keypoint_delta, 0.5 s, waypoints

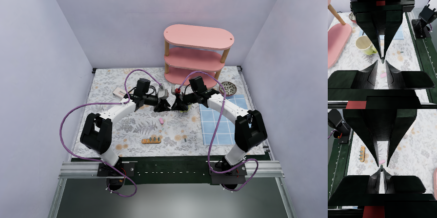R 39 790 477, -89 45 -2, 0 3 100, 7. L 18 786 481, 94 35 0, 0 2 -100, 23. Camera 949, -1 86 51, 100 1 0

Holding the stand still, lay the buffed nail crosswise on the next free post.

R500500500500500505500499496 L499505497499500497497503506
